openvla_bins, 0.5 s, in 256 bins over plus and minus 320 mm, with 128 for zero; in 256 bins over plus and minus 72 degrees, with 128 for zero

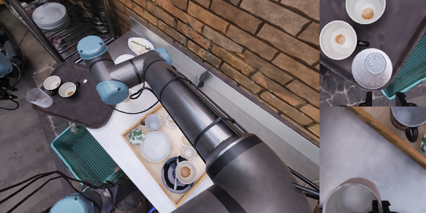R -183 -41 690, 1 40 92, -20 90 -39, 7. L -658 -60 664, -4 31 95, 25 92 -29, 34. Camera 766, 0 -40 -92

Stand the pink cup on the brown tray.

89 157 140 128 116 101 1 128 128 128 128 128 128 98
